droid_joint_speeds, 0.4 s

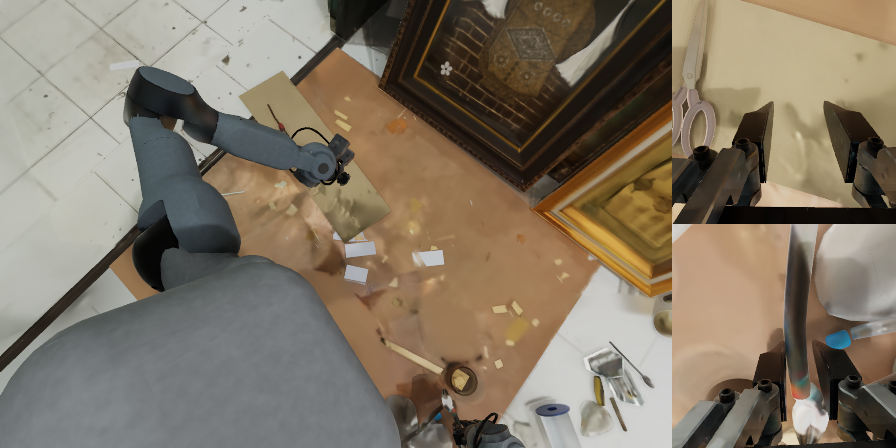R joints -77 40 14 94 148 29 62, 256 -395 62, -1 0 -100, -95 30 1, 19. L joints 45 -20 30 -102 -108 14 -44, 382 394 134, 34 12 -93, 31 -95 0, 33. Camera 108 11 1199, 15 23 -96, 84 -55 0

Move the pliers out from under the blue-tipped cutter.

[-0.03, 0.06, 0.09, 0.01, -0.10, -0.04, 0.07, 1.00, 0.00, 0.00, 0.00, 0.00, 0.00, 0.00, 0.00, 0.68]
